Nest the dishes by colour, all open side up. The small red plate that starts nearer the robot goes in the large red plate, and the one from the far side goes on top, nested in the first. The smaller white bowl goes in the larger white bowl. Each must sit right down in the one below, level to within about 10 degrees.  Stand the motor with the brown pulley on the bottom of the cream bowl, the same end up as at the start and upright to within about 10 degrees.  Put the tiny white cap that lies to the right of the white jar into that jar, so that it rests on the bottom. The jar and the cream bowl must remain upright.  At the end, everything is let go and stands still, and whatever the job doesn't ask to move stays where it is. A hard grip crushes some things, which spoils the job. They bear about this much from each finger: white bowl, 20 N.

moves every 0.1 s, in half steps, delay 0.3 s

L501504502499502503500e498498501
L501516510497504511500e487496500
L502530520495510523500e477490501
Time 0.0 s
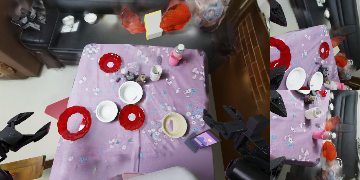C570 R592663289485557581598501518093e569655173 L397663278536559572589502454093e420644166

L509544529491516532500e465486503
L517554534490522541500e455480504
L530562534490528547500e449476504
L545568534491536551500e445472505
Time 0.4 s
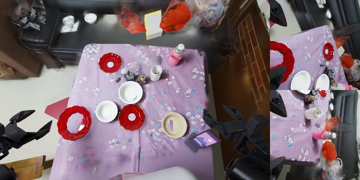C570 R592663289485557581598501518093e569655173 L396667281531565569586512451093e418643166

L564570530494544552500e444468508
L582572520496552554500e444466510
L599574506500558551500e445462511
L616574490501562544500e447460513
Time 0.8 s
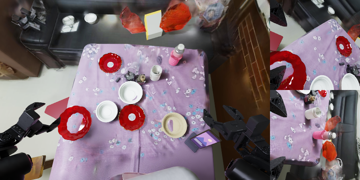C570 R592663289485557581598501518093e569655173 L400679289517577561565538435093e408638167

L625574470502562537500e450462514
L629570452502562531500e456464514
L628564435502560525500e461466515
L617556426502554518500e466468513
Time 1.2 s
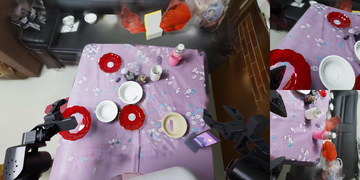C570 R592663289485557581598501518093e569655173 L418692291511581558518556419093e397631169

L597546424499546511500e472472511
L574534436498536507500e480480509
L543520459499520504500e489488506
L519510479500508500500e494494502
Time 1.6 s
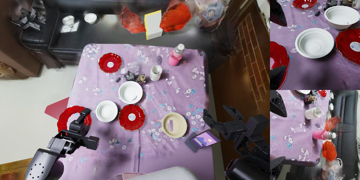C570 R592663289485557581598501518093e569655173 L441702280520581555476559423093e390624172

L504504492
hold
hold
hold
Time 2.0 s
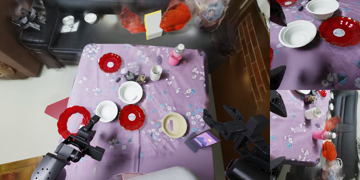C570 R592663289485557581598501518093e569655173 L449706273525582552465558426093e388622173

hold
L502508506501500502460
L505514509501500502460
L507516508498500501460
L505514509497500499460
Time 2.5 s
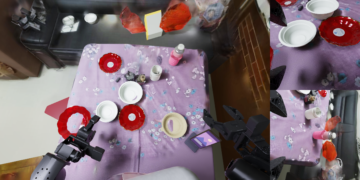C570 R592663289485557581598501518093e569655173 L449706273525582552465558426090e388622173

L507514508499500498470
L507512508500500500480
L506510506500500500491
L504508507
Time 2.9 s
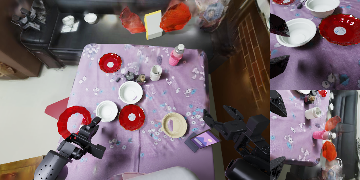C570 R592663289485557581598501518093e569655173 L450709275525582552464557426041e389625175

L506508504
L506508504
L506508504
L506506504
